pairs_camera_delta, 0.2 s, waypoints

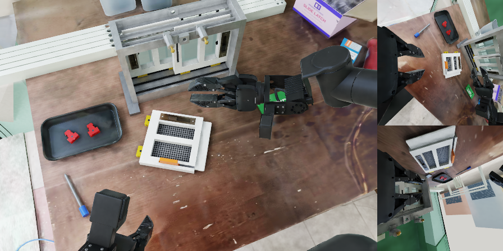R 12 -87 757, -97 -3 23, -15 -67 -73, 32. L -112 197 628, 15 -12 98, 96 23 -12, 43. Camera 783, 0 -45 -89

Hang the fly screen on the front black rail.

R: position x=-6 y=+5 z=-1 rotation rx=+5.6 ry=+1.7 rz=-8.1 grip=-1 | L: rotation rx=+0.0 ry=+0.1 rz=+0.0 grip=+1
